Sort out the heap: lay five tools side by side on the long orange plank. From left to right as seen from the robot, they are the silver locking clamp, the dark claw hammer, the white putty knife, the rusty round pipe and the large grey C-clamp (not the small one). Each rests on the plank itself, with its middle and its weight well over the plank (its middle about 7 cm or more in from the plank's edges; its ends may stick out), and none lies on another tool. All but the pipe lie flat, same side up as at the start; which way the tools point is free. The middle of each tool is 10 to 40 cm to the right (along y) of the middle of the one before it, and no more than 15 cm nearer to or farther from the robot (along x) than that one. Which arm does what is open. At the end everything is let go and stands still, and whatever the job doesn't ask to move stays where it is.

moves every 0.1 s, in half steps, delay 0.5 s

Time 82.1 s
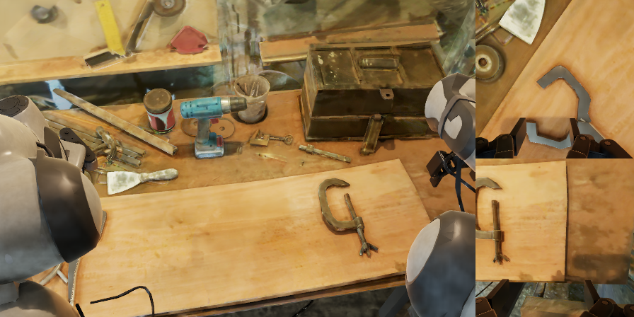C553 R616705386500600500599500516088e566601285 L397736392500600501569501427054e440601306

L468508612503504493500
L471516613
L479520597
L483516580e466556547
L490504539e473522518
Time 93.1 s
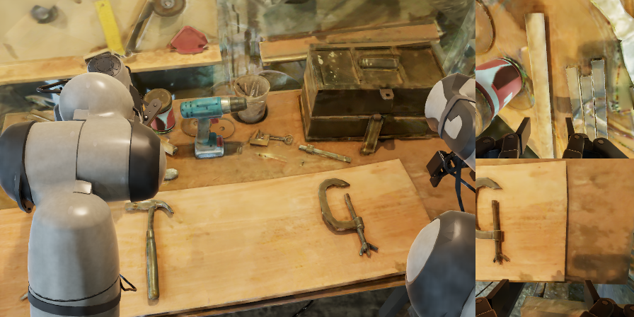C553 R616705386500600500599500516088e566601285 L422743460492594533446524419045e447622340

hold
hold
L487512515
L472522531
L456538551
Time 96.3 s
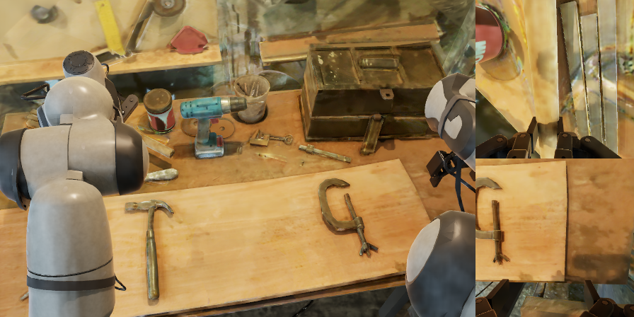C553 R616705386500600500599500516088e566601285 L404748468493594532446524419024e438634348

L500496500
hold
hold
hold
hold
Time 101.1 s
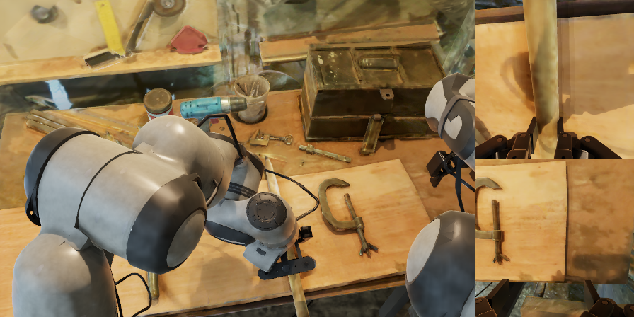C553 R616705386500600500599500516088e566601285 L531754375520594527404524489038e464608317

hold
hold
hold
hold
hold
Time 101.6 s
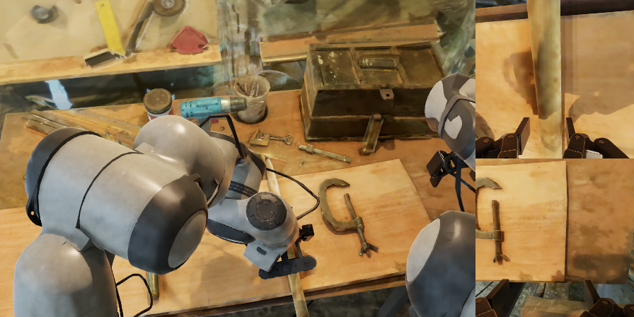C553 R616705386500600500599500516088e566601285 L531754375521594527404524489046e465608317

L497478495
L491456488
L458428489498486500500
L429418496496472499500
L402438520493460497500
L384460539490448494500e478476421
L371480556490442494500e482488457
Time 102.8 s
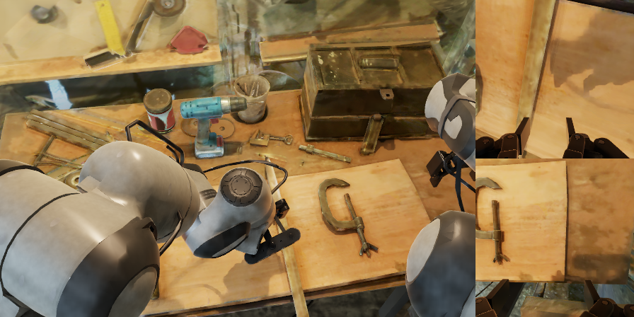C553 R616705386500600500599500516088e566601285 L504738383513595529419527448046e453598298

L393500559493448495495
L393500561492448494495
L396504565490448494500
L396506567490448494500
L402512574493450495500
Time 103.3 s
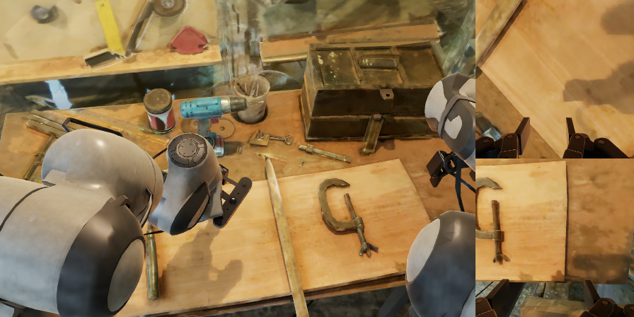C553 R616705386500600500599500516088e566601285 L477737397505596527451526417046e449598300

L407516577493450495500
L427522568495464497500
L446520562495480497500
L478512530498492498500
L494502508
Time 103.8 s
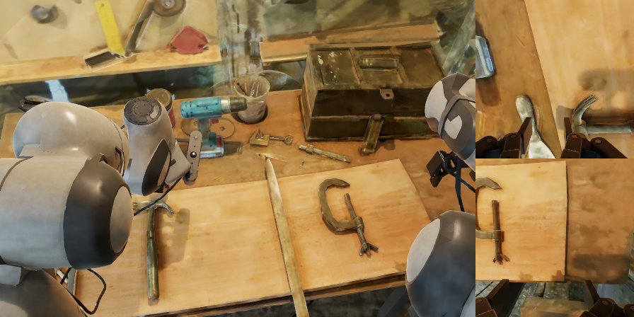C553 R616705386500600500599500516088e566601285 L447739416498598520504520402041e443602312

L503494495
L501496494
L497498497
hold
hold
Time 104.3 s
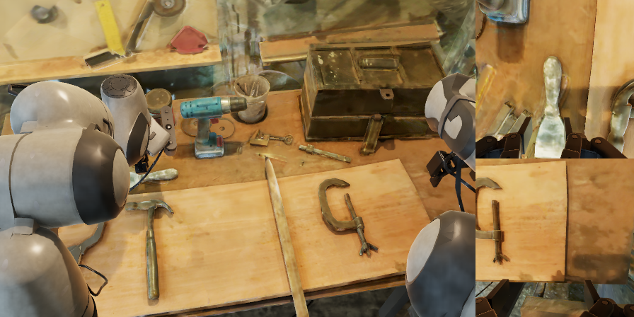C553 R616705386500600500599500516088e566601285 L438743426497598517517517403041e440607322

hold
hold
hold
hold
L499526504
L500554508500498500500
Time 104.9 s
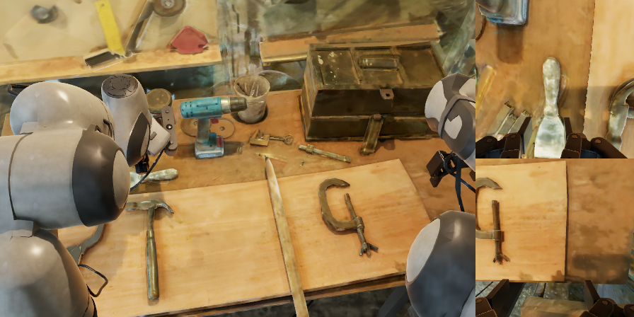C553 R616705386500600500599500516088e566601285 L438742425497598517517517403041e440608322

L500578516
L499578521
L498554517
L497538513
L498524509
L497522507
L499512506502498500492
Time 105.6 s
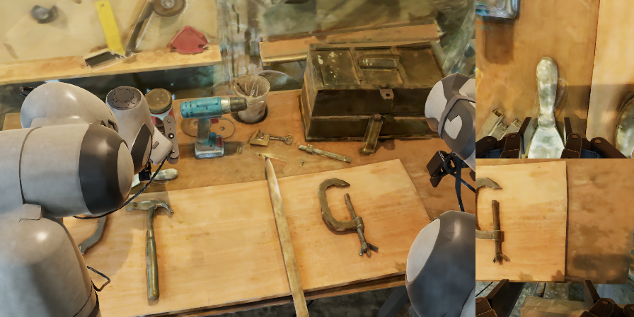C553 R616705386500600500599500516088e566601285 L438757427497599517518517403041e439613329

L499504504502498500492
L498500502500500500462
L498502500500500500467
L500502502500500500471
L500502502500500500477
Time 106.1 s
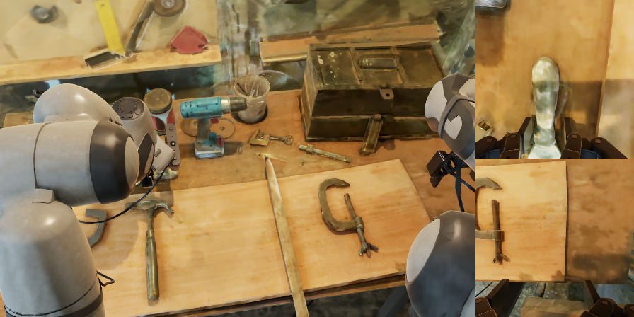C553 R616705386500600500599500516088e566601285 L437762428497599517519517403039e439617335

L500494500500500500477
L500484500500500500477
L501464496
L502450489
L505436478
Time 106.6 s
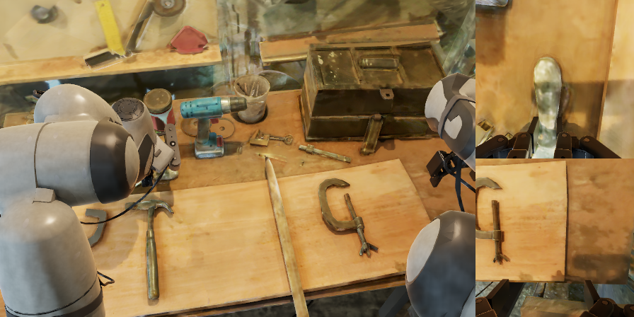C553 R616705386500600500599500516088e566601285 L437762428497598517519517403023e439616334

L504432472
L503456479
L502486491
L502510502
L501506504
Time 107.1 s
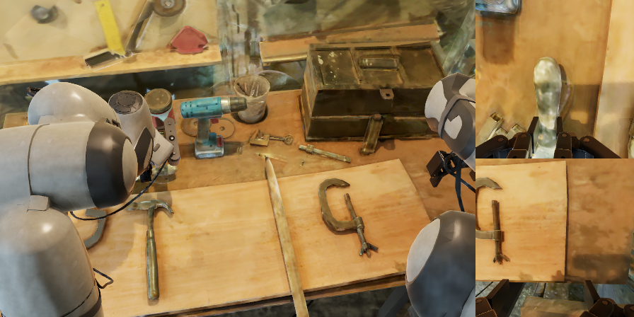C553 R616705386500600500599500516088e566601285 L438753427497598517519518403023e440613330

hold
hold
hold
hold
hold
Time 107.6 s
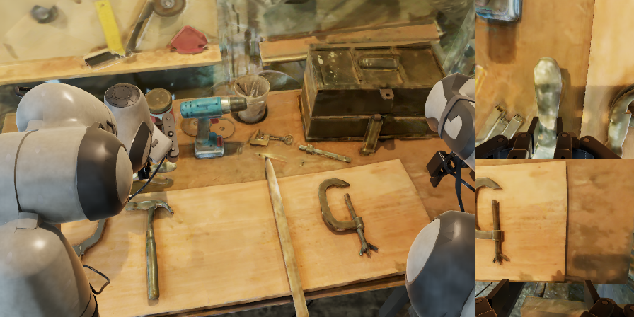C553 R616705386500600500599500516088e566601285 L438747425497598517519518403023e440609324

hold
L521490483500514500490
L541482466500526500490
L554478451500538500490
L550482452500546500490
L549490454502548500490
L551492455502548498490
L555496455502548498490
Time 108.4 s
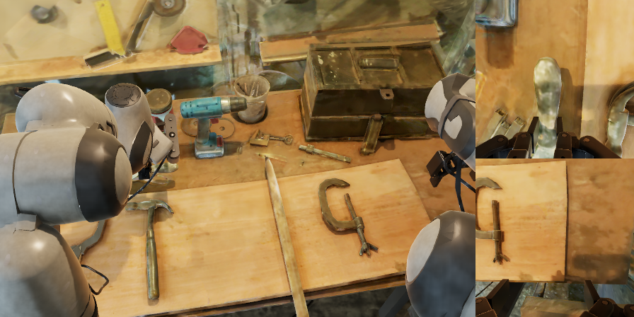C553 R616705386500600500599500516088e566601285 L444745420499599517505517402023e441607320

L553498455500548498490
L553500455500548500490
L553500453500548500490
L551498453502548500490
L551498453500548498490
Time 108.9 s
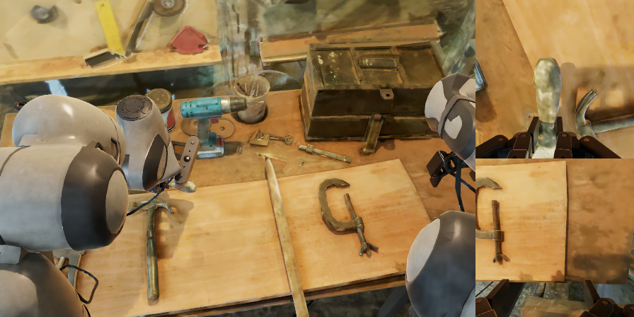C553 R616705386500600500599500516088e566601285 L458742408507599516460517410023e443602311

L553498455500548498490
L554498457500548500490
L551500455502548500490
L551504453500548500490
L548518458500548498490
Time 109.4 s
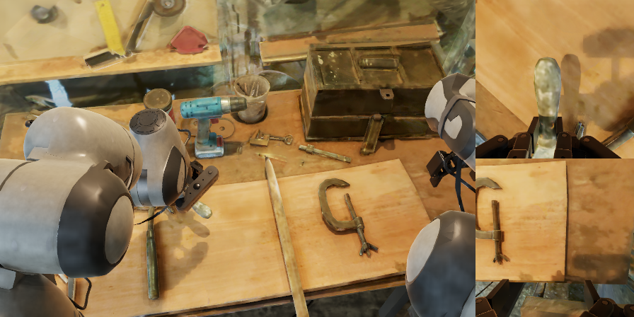C553 R616705386500600500599500516088e566601285 L470742397513599512427517434023e446600306

L545532463500548500490
L528550477500528498490
L513556493502510500490
L500544502
L502528502e466516541
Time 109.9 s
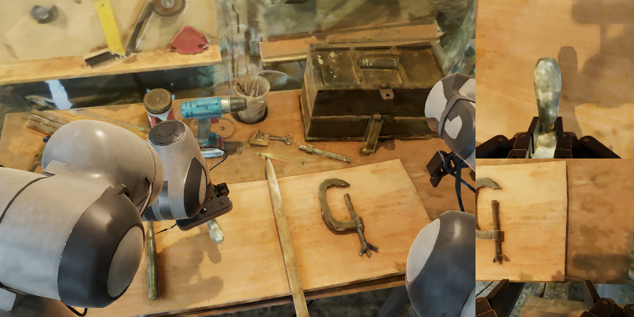C553 R616705386500600500599500516088e566601285 L486744384517599503404517478023e448599304

L503514503e469512526
L497514505
L502512502500500498519
L508502500500500500519
L501500504500498500519
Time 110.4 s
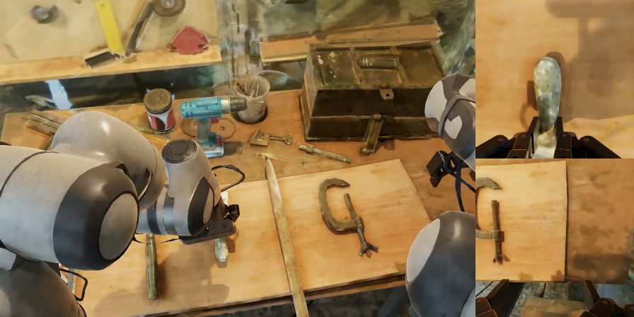C553 R616705386500600500599500516088e566601285 L488754382517599502402517487023e445602313

L500500502500500500510e487504505
Le487504505
hold
hold
L504500501
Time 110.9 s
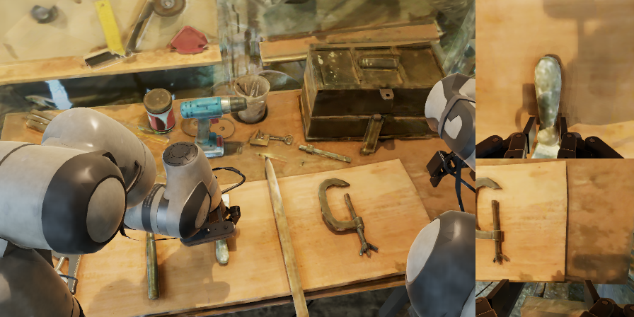C553 R616705386500600500599500516088e566601285 L488756382517598502402518487041e441604316

hold
hold
hold
hold
hold
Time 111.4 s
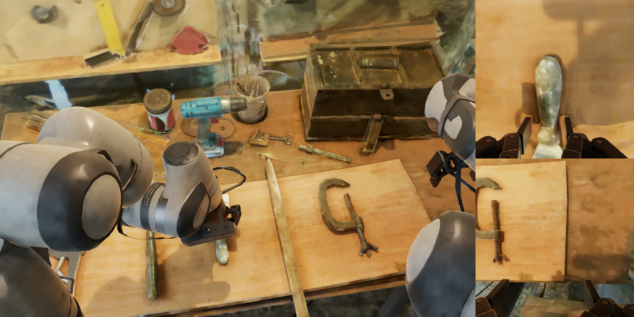C553 R616705386500600500599500516088e566601285 L489756382517598502402518487042e440604316

hold
hold
L496480499
L494460499
L483426496499496504500
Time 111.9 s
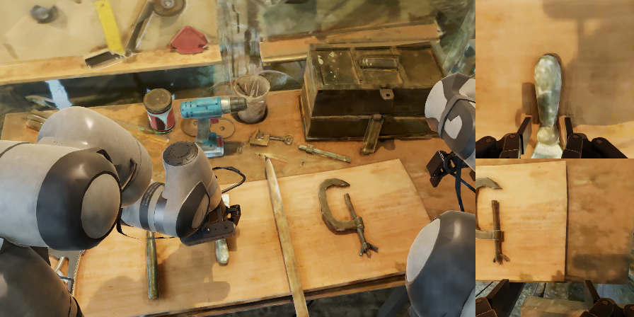C553 R616705386500600500599500516088e566601285 L488756382517598502402518487042e441603315

L482408494497490507500
L485390495496488509510e599470358
L490382502496488509510
L485372516495484507515e530494399
L482366521496484509507e518498416
L493386522496486509513
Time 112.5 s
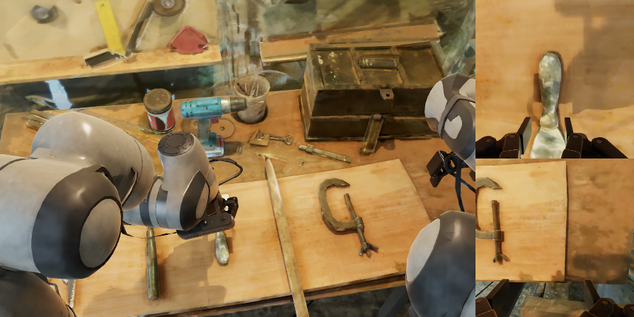C553 R616705386500600500599500516088e566601285 L485744383515599503403515483042e446600302

L488396529496486509507
L487386532496486509514
L490384529496488509508
L491388531497494505513e481496506
L491390531498498500507e473494514
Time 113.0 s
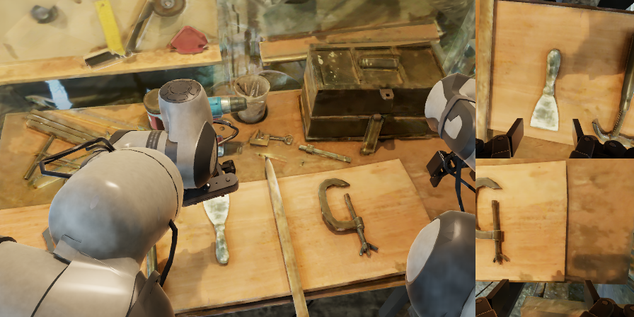C553 R616705386500600500599500516088e566601285 L481711387505600502405505468065e459597278

L496408526498500498510
L498426519498500498505
L504462507
L502488500
L503504497
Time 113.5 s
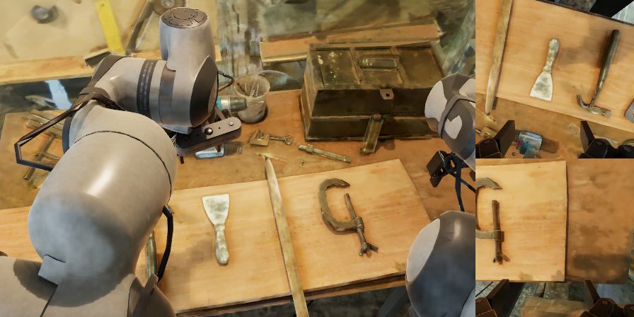C553 R616705386500600500599500516088e566601285 L478685395500600501408500461084e459597277

L504500499
L506496499
L506496499
L504496499
hold
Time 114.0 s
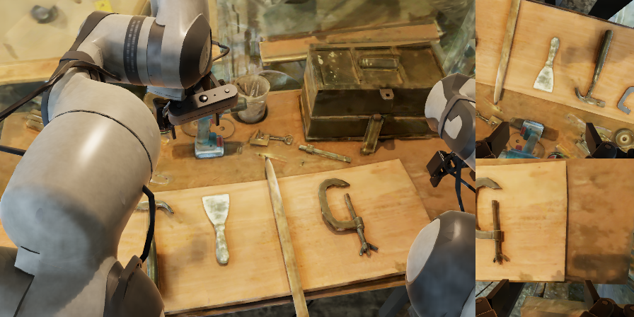C553 R616705386500600500599500516088e566601285 L477676398500600500408500461088e456596279

hold
hold
hold
hold
hold
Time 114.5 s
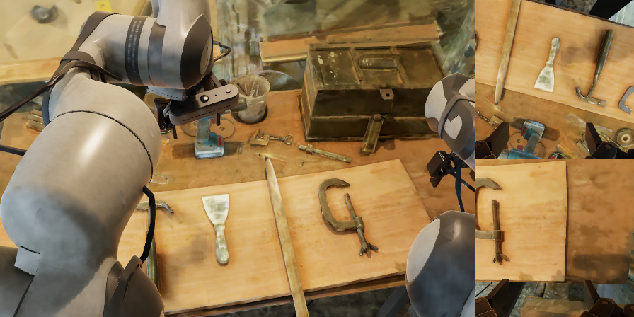C553 R616705386500600500599500516088e566601285 L478676398500600500408500461088e456596279

hold
hold
hold
hold
hold
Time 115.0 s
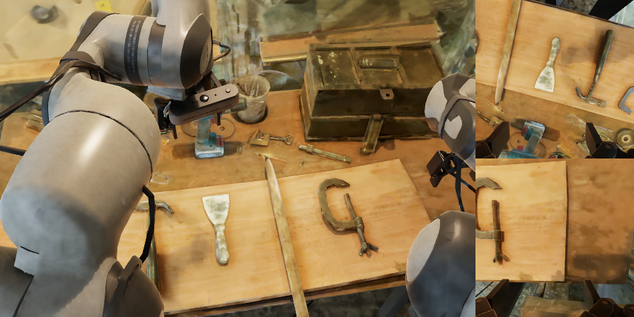C553 R616705386500600500599500516088e566601285 L478676398500600500408500461088e456596279

hold
hold
hold
hold
hold
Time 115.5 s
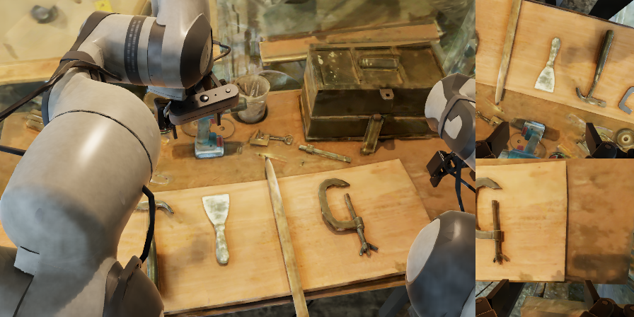C553 R616705386500600500599500516088e566601285 L478676398500600500408500461088e456596279

done
